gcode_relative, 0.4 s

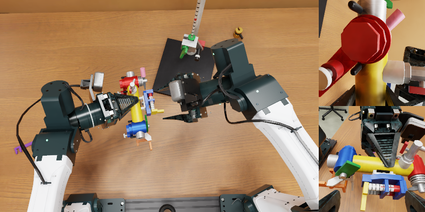R 246 21 318, -5 90 -43, 97 15 20, 69. L 264 100 283, 36 -90 -23, -2 -26 97, 28. Camera 34 43 928, 32 -1 -95, -3 -100 0

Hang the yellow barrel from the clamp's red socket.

T1 G91 G1 X-27.3 Y-29.6 Z-26.2 A0.8 B-15.5 C1.2 S44.3
T2 G91 G1 X6.0 Y-6.5 Z-4.6 A0.1 B4.5 C-1.1 S0.0
